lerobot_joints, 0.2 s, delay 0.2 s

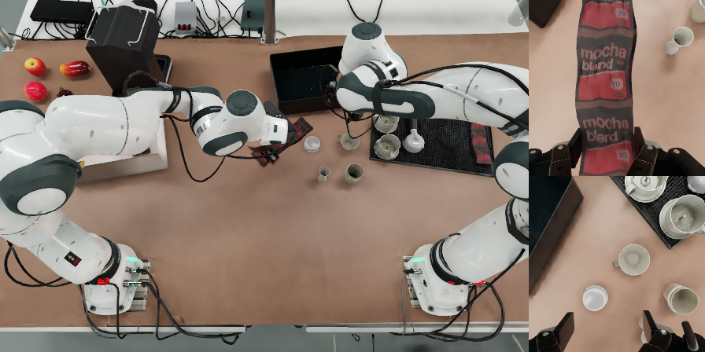R joints 33 3 1 -123 -1 126 84, 453 -221 220, 0 -2 -100, -76 -65 1, 76. L joints -35 8 -24 -127 10 145 -14, 320 25 194, 14 -16 -98, -78 -63 -1, 57. Camera -191 18 1187, 40 1 -92, 0 -100 -1
{"right_j1.pos": 32.7, "right_j2.pos": 2.7, "right_j3.pos": 1.2, "right_j4.pos": -122.5, "right_j5.pos": -1.2, "right_j6.pos": 126.0, "right_j7.pos": 84.4, "right_grip.pos": 84, "left_j1.pos": -35.0, "left_j2.pos": 7.7, "left_j3.pos": -23.7, "left_j4.pos": -126.5, "left_j5.pos": 9.7, "left_j6.pos": 144.8, "left_j7.pos": -14.3, "left_grip.pos": 63}

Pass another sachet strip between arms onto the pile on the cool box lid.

{"right_j1.pos": 28.9, "right_j2.pos": -2.8, "right_j3.pos": -2.2, "right_j4.pos": -131.9, "right_j5.pos": 0.3, "right_j6.pos": 129.8, "right_j7.pos": 70.5, "right_grip.pos": 85, "left_j1.pos": -32.6, "left_j2.pos": -1.8, "left_j3.pos": -22.4, "left_j4.pos": -135.1, "left_j5.pos": 3.8, "left_j6.pos": 145.3, "left_j7.pos": -14.9, "left_grip.pos": 19}
